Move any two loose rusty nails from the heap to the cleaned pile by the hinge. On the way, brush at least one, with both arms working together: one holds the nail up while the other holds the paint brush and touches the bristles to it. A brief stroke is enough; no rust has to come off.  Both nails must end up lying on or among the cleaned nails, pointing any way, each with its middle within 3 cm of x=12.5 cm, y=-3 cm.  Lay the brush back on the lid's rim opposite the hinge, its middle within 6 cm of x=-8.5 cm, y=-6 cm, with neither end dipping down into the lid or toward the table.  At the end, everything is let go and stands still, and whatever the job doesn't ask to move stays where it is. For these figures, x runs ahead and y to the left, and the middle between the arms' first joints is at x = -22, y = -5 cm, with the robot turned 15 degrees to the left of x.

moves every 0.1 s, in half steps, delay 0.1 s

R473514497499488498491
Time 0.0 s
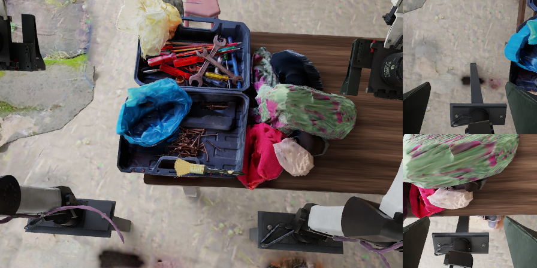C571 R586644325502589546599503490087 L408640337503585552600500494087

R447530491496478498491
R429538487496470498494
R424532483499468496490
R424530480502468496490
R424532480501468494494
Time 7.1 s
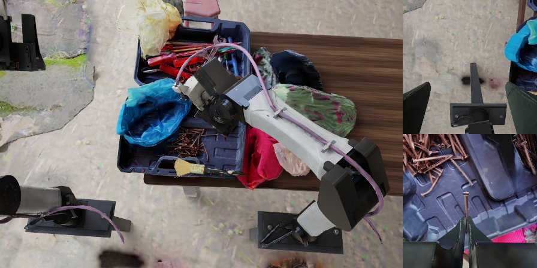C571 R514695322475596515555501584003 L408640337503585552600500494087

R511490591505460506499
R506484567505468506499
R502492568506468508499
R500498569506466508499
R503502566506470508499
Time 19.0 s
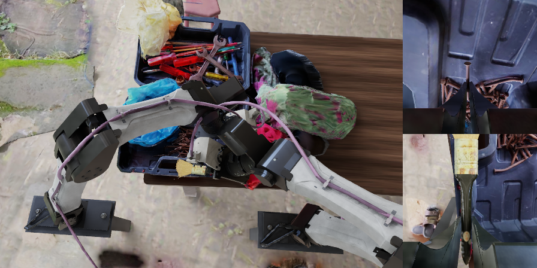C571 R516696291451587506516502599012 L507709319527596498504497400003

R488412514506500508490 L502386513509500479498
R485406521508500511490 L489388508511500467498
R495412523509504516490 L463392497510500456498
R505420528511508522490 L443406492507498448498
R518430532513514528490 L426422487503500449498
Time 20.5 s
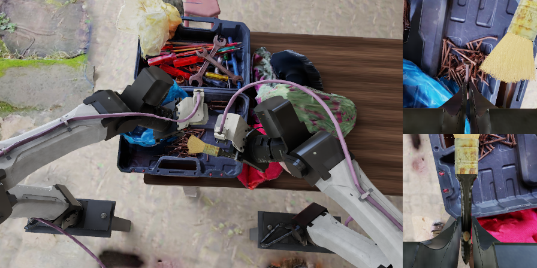C571 R523682298440578517530502595012 L491689315568573503506499400003

R493496507505498506490 L501504509
R493496507505498506490 L500508507
R493494507505498506490 L499510506
R496492505502498506490 L499504506
R496488505502498506490 L499498506
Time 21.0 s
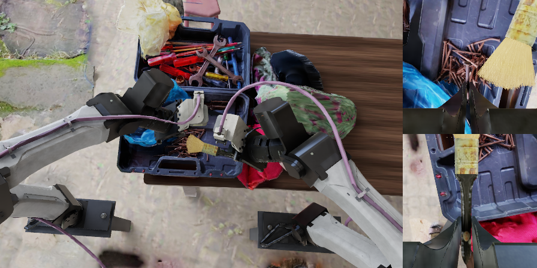C571 R522684299439577518530502596012 L492691316569572504506500400003

R495486504502498506490 L499494506
R496486505504498505490 L499494506
R496484505504498505490 L499494506
R496484505505498506490 L499494506
R496484505505498506490 L498494504
R496484505505498506490 L500494503
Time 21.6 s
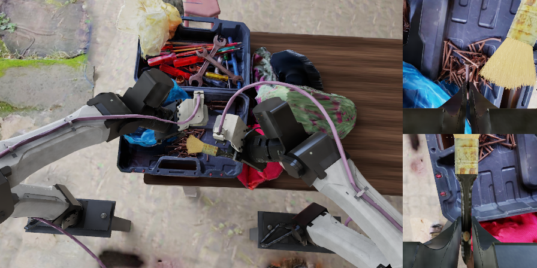C571 R522684299439577517530502596012 L492691316569572504506500400003

R496484505505498506490 L501494502
R496484505505498506490 L500496500
R496484505505498506490 L500496500
R496484505504498505490 L500496500
R497486502 L500496500
R497486502 L500496500
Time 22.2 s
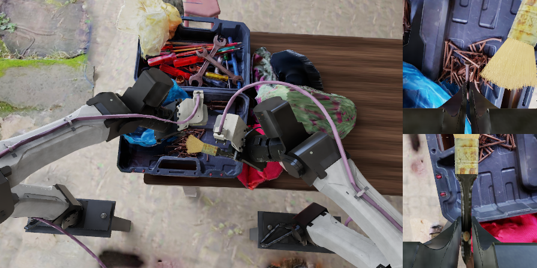C571 R522684299438577517529502596012 L492691316569572504506500400003

R498486504 L500496500
R498486504 L500496500
R498486504 L500496500
R498486504
R498486504 L498496501
R498486504
R498488504
R498488504
R497490502
R497492502
R497492502
R497492502
R497492502
R498492501
R497492502
R498492501
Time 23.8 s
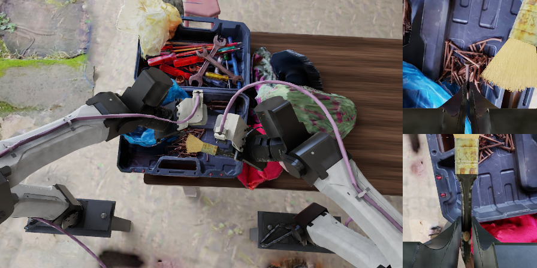C571 R522683299438576517528502596012 L492691316570572504506500400003

R498494501
R498494501
R498494501
R498494501
R498492524
R495490545
R496496540
R502510533
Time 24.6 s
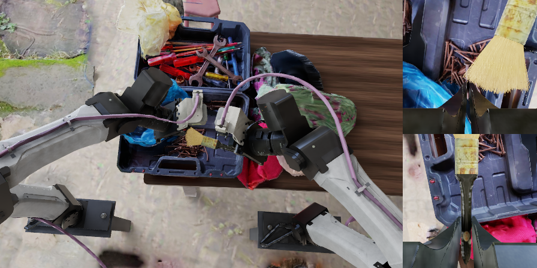C571 R522681303437575519530501595012 L492691316570571504506500400003

R506512533
R504510529
R501512526
R499514523
R500514520
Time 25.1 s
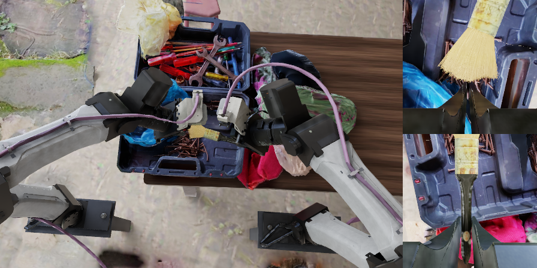C571 R523683309437576518530501595012 L492691316570571504506500400003

R499516513
R497520507
R498524504
R499532496
R502540489493500497490
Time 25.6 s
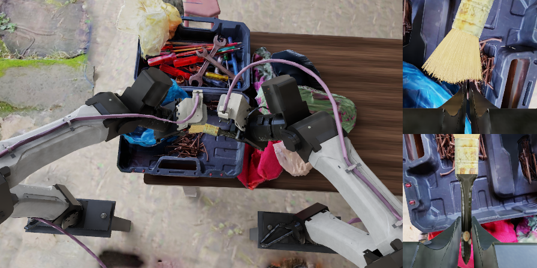C571 R523683312436574520529498596012 L492691316570571504506500400003

R502540486490500497490
R504534485490500497490
R502528486490500497490
R502528486490500497490
R503528488492500499490
R502528489492500499490
R503528488490500497490
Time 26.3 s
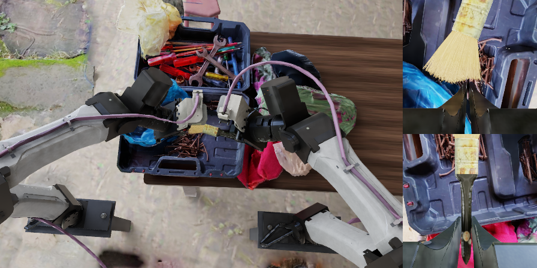C571 R522684312436574520529499596012 L492691316570571504506500400003

R503526488492500496490
R503526488492500496490
R503526488492500496490
R503526488492500496490
R503526488492502496490
R503524490493502497490
R504518495
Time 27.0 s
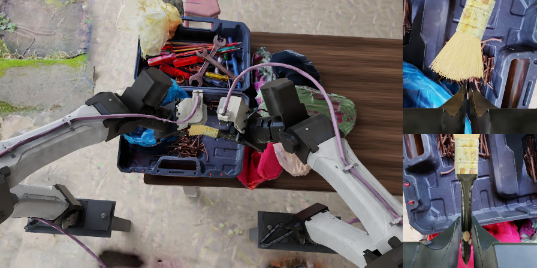C571 R523686311436574519528500596012 L492691316570571504506500400003

R503512498
R502512496
R502512496
R501512494
R501512494
R502512496
R502512496
R502512496
R502512496
R502512496
R497518482
R493526470
R493524456
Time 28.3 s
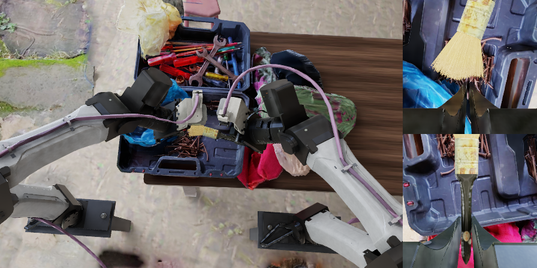C571 R522687311436574520529500596012 L491691316569572504506500400003

R490520445495502496490 L505494504
R486506436494500495490 L506492505
R487494438495502496490 L506494505
R493490449496500491490 L525496529500494507498
R498492462494498485490 L543498550498488518498
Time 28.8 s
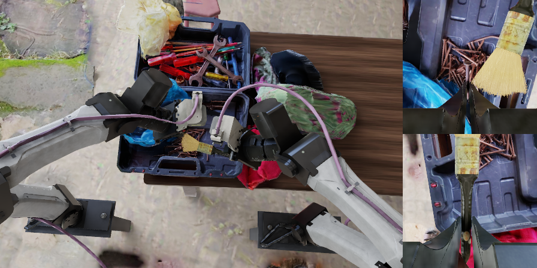C571 R519688300436575516525501597012 L491691316569572503505499400003

R498496477496496481490 L553500563498484524498
R490486490500494483490 L557506570498480528498
R487482492503492483490 L559506571498478531498
R487484492502492486490 L557506570501478529498
R488492497505494489490 L557512572502476530498
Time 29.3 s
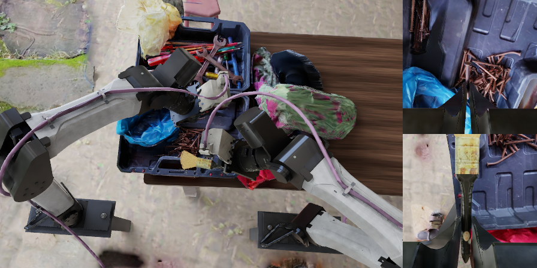C571 R518689292445583508519504598012 L500691327556583505514496401003

R487498499504496492490 L559516571502476533498
R490500503504498492490 L552518561503478528498
R489504505 L547530555504482522498
R489508508 L542538551502484520498
R490504510 L535532539505488514498
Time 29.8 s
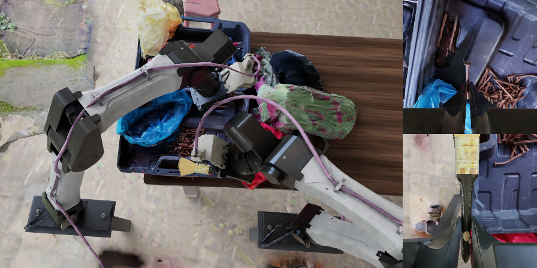C571 R517691291449586506515502599012 L509693338540591508525497403003

R495512506 L529546526504492509498
R497520502 L522546516503496508498
R498524501 L526546519504496505498
R502520499 L522538514
R500518500 L521536512
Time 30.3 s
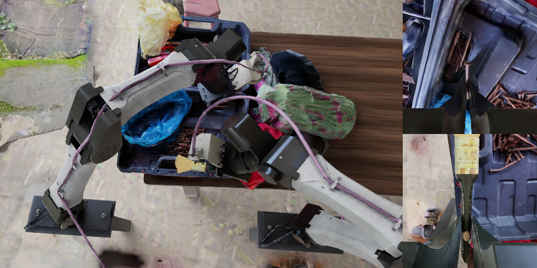C571 R515692292448585507515501599012 L513700343536593509528498404003

R500516500 L521534512
R500518500 L521534512
R502518499 L519536509
R500516497 L517536507
R500516497 L517536507
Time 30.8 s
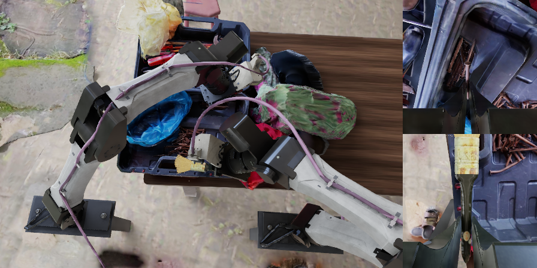C571 R515694293448585507515501599012 L514703344536593509528499404003

R500516500 L516538506
R502514499 L512536503
R502512499 L510532503500498507498
R502508499 L508528501502498506498
R502508499 L510524503
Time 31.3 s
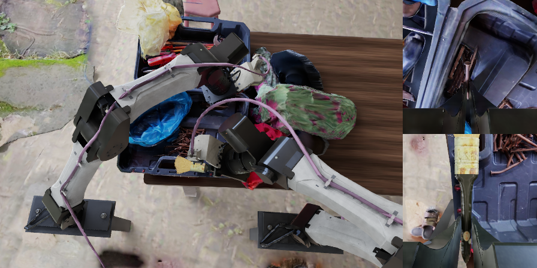C571 R515695293448585507515501599012 L515705345537593510528499404003

R502508499 L510522503
R502508499 L508522501
R502508499 L508522501
R502508499 L508522501
R502508499 L508522501
R503504500 L508522501
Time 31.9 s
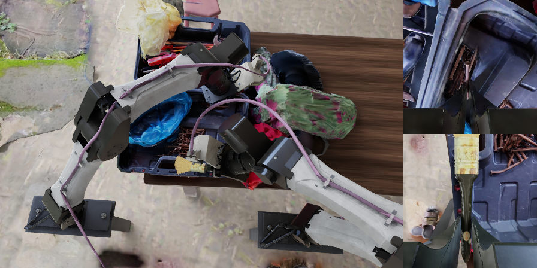C571 R515696292449586507516501599012 L515705345537593510529499404003

L508522501
L508520501
L507510503
L505500504
L506494505
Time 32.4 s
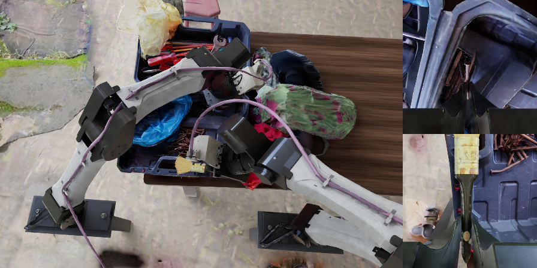C571 R515696293449586507516501599012 L516709344534594510529500404003

L506494505
L506494505
L505494504
L505496504
L505496504
L505496504
L505496504
L504496502
R500506500499500496490 L504498502
R500514500497500490490 L504502502
R500512500497500490490 L504502502
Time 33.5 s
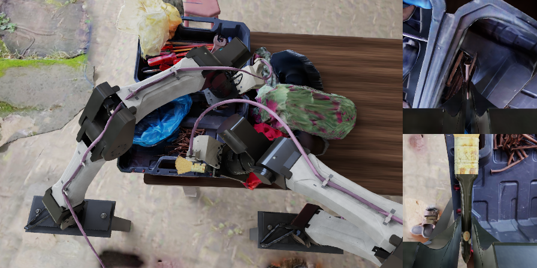C571 R515697293450587507516501599012 L516708345534593511529500404003

R499504498500500493490
R499504498499500496523 L500502500500500500514
R499504498499500496523 L500502500500500500510
R499504498498500497518 L500502500500500500506
R501504494
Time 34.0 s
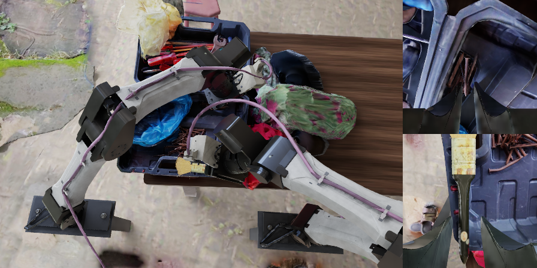C571 R515697293453588508517500599033 L516708345535593511529500404013

R500504493
R500504493
R500504493
R496482495 L499476498
R495460496 L499448498
R488436501 L496420498500500500507
R477414512506498508500 L493406500502500496507
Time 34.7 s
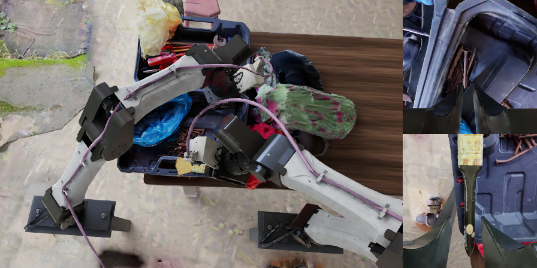C571 R517696291457590504517503599033 L515704344533594510529500404013

R478398514507498510522 L474396491502500496525
R483390510506498508522 L457384484502500496521
R483418510507498510512 L467396489504500492512
R483452510507498510500 L488406501509502486500
R491480504 L496430508509502486500
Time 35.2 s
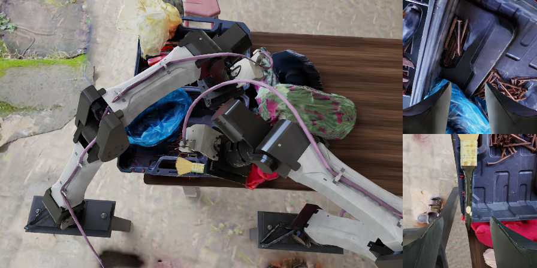C571 R515680293455589506516502599055 L511694341529596507529498404039

R492482503 L491450504506502491500
R492482503 L491458504504500492500
R492482503 L491458504504500492500
R492482503 L491458504504502492500
R491482504 L491458504504502492500
R492484503 L491458504504502492500
R494488502 L491458504504502492500
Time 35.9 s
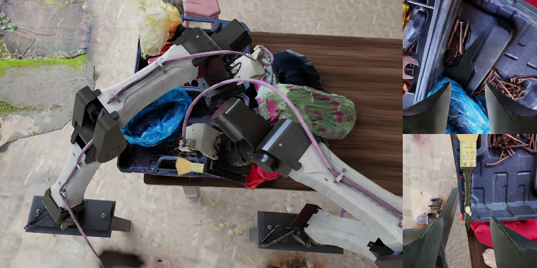C571 R514679293455589506516502599055 L511690341531595509529499404039

R494490499 L491458504504500492500
R494490499 L491458504504500492500
R496492501 L491460501504502492500
R496492501 L493466500504502495500
R496492501 L493470500
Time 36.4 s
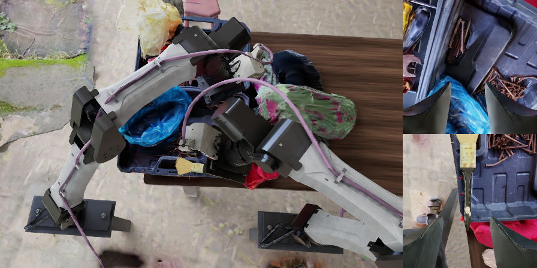C571 R514679293454589506516501599055 L511689342532594510529500404039

R496492501 L493472500
R496492501 L493472500
R496492501 L493472500
R497494500 L495474504503500493500
R499496498 L495476504
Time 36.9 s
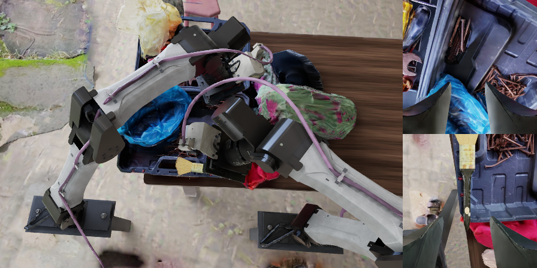C571 R514678293454588507516501599055 L511688341532594510529500404039

L495478504
L496480501
L497484500
L497484500
L497484500
L497484500
L497484500
L497484500
L497484500
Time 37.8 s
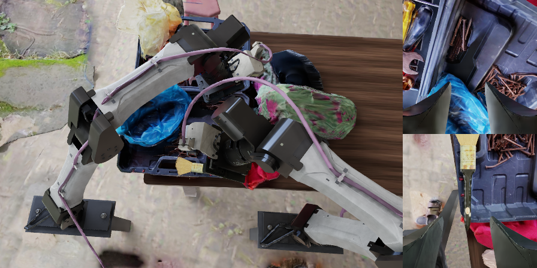C571 R514678293453588506516501599055 L511687342533594510529500404039

L497484500
L497486500
L497494500
hold
L499508498
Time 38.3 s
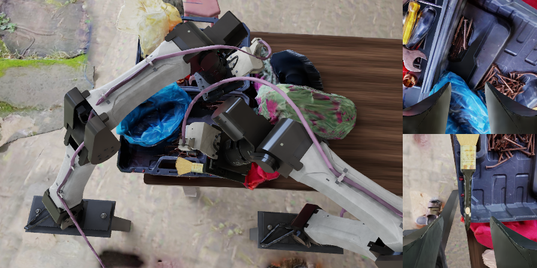C571 R514678293453588506516501599055 L510684342535593511529501404039

L499508498
L499508498
L499508498
L499508498
L499508498
L499506498
L499506498
L499506498
L500504500
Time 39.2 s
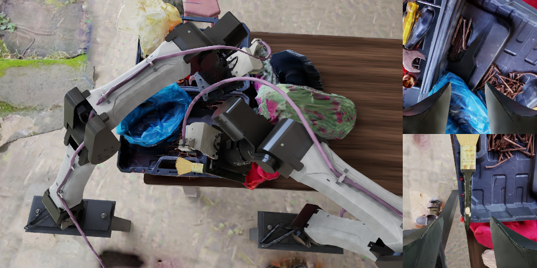C571 R514678293453588506516501599055 L510684342535593511529500404039

hold
hold
hold
hold
hold
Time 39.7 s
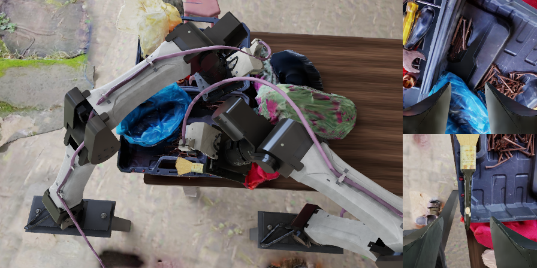C571 R514678293453588506516501599055 L510685342535593511529500404039

hold
hold
hold
hold
hold
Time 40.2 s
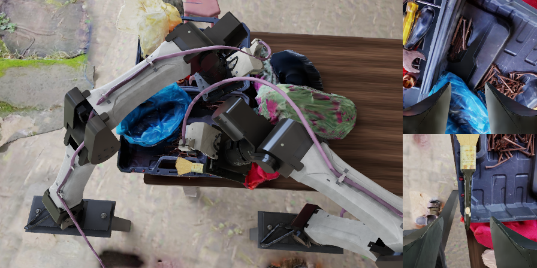C571 R514678293453588506516501599055 L510685342535593511529500404039

hold
hold
hold
hold
hold
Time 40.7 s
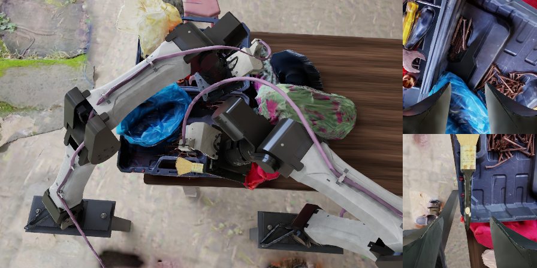C571 R514678293453588506516501599055 L510685342535593511529500404039

done
